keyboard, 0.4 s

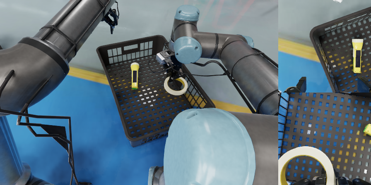R 161 596 523, -1 100 -1, -50 0 87, 16. L -154 472 677, -1 100 0, 100 1 0, 88. Camera 794, 3 81 59, 100 -3 0

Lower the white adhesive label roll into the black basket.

R> d1 f60 w7 x16
